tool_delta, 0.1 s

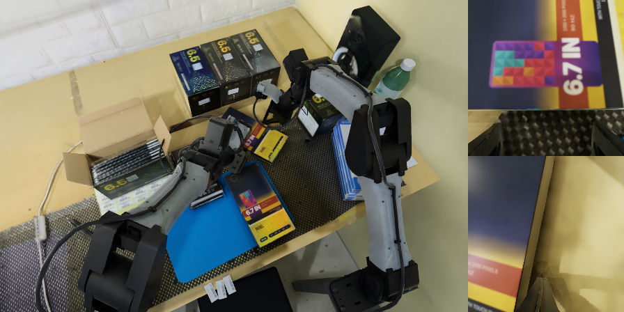R 102 681 464, -53 85 -3, 34 24 91, 0. L 6 682 358, 35 76 55, 85 -1 -53, 62. Camera 701, 0 90 45, 100 0 0

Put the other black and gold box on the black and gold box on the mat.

R505493505502500498500 L500500500500500500499
